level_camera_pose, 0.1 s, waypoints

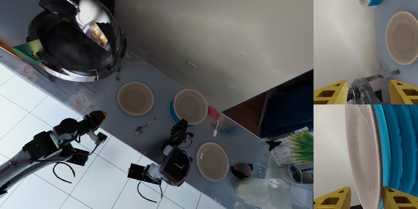R 440 879 271, 53 21 82, -12 98 -17, 29. L -43 708 205, 73 31 60, -24 95 -20, 40. Camera 988, 26 89 37, 96 -28 0
R610720318553521582488598483029 L489677301573531560476595480040

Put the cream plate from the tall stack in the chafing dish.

R611717319553523582487597481030 L489677301573532560476595480040
